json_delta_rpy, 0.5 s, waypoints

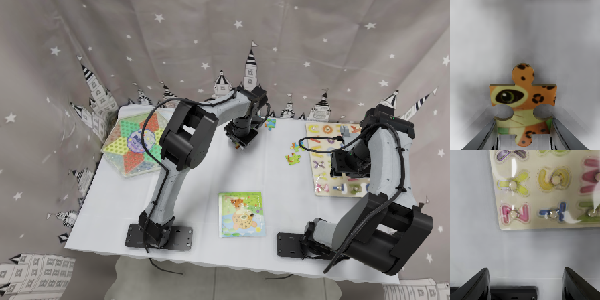R 190 -306 135, 0 0 -100, 0 -100 0, 54. L 346 -5 13, -1 1 -100, -61 -79 0, 38. Camera -120 20 827, 47 3 -88, 6 -100 0

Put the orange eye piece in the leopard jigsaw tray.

{"right": {"position": {"x": 0.0, "y": 0.1, "z": 0.0}, "grip": 0.56}, "left": {"position": {"x": -41.4, "y": -3.1, "z": 43.3}, "rotation": {"roll": 0.2, "pitch": 0.9, "yaw": -24.7}, "grip": 0.35}}
